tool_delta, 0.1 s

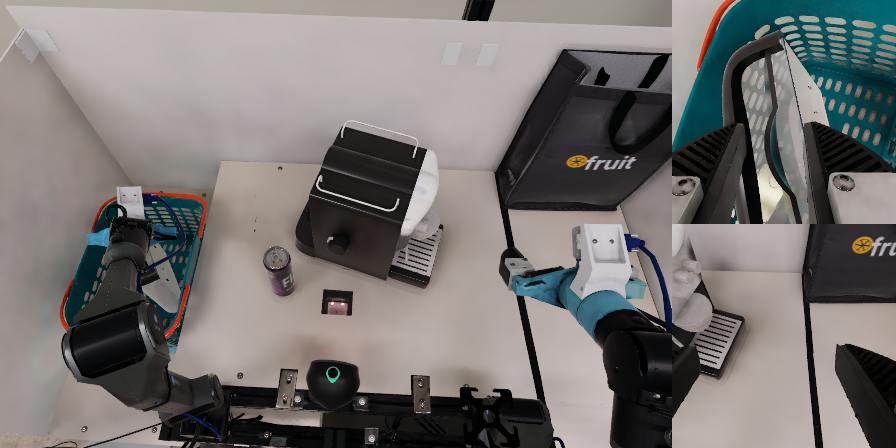R 333 579 283, 6 62 78, 100 -5 -4, 93. L -449 822 447, -42 80 43, 91 33 27, 37. Camera 1072, 1 86 51, 100 -1 0

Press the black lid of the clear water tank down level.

R500500500500500500500 L529497504506508508501
